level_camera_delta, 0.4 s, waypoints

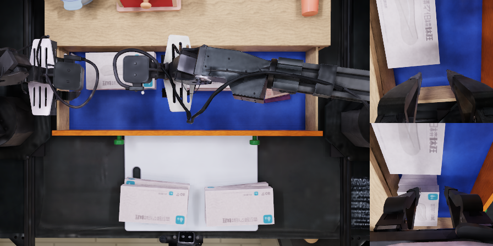R -48 641 98, -34 94 2, 0 2 -100, 34. L -264 641 90, 34 94 0, -3 2 -100, 35. Camera 755, -1 100 -1, 100 1 0

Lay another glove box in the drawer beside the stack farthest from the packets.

R550500337499502500499 L529497343499499500499
